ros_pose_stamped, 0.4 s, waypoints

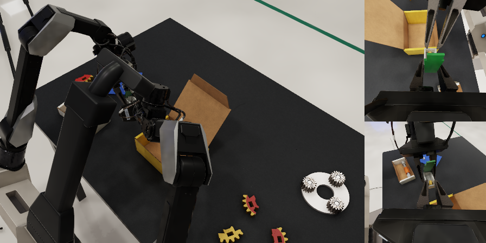R 312 128 177, 32 84 -44, 94 -35 1, 16. L 322 165 148, -8 -76 -65, -99 10 1, 27. Camera -106 -516 964, 45 47 -76, 72 -69 0
right_pose: {position: {x: 0.3120, y: 0.1284, z: 0.1771}, orientation: {x: -0.694, y: -0.486, z: -0.438, w: 0.300}}
right_gripper: {position: 0.0161}
left_pose: {position: {x: 0.3216, y: 0.1651, z: 0.1476}, orientation: {x: 0.610, y: -0.672, z: 0.277, w: 0.314}}
left_gripper: {position: 0.0269}

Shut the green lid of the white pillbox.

right_pose: {position: {x: 0.3129, y: 0.1275, z: 0.1851}, orientation: {x: -0.693, y: -0.482, z: -0.443, w: 0.301}}
right_gripper: {position: 0.0125}
left_pose: {position: {x: 0.3216, y: 0.1650, z: 0.1477}, orientation: {x: 0.610, y: -0.672, z: 0.277, w: 0.314}}
left_gripper: {position: 0.0002}
